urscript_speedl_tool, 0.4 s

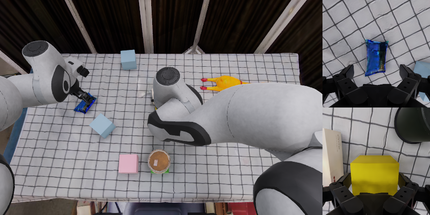R 22 789 283, -1 100 0, 13 0 -99, 85. L -346 754 348, 0 100 0, 87 0 -50, 85. Camera 838, 1 93 37, 100 -1 0

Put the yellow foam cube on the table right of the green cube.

speedl(in_tool([0.000, -0.001, -0.001, 0.00, 0.00, 0.00]), a=5) # right
rq_move(163) # right
speedl(in_tool([0.000, 0.000, 0.000, 0.00, 0.00, 0.00]), a=5) # left
rq_move(1) # left
